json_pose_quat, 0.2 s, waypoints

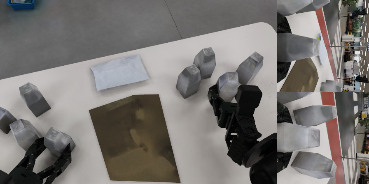R 566 -336 39, 84 -33 -42, -37 -93 0, 49. L 525 184 46, 72 -64 -27, -66 -75 0, 49. Camera 232 42 745, 48 -14 -87, -27 -96 0
{"right": {"position": [0.566, -0.336, 0.039], "rotation": [0.100, 0.828, -0.159, 0.529], "gripper": 0.049}, "left": {"position": [0.525, 0.184, 0.046], "rotation": [0.214, 0.744, -0.281, 0.567], "gripper": 0.049}}

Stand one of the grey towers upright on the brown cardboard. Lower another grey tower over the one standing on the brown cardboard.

{"right": {"position": [0.566, -0.330, 0.074], "rotation": [0.085, 0.832, -0.137, 0.531], "gripper": 0.038}, "left": {"position": [0.527, 0.179, 0.091], "rotation": [0.213, 0.743, -0.281, 0.568], "gripper": 0.038}}
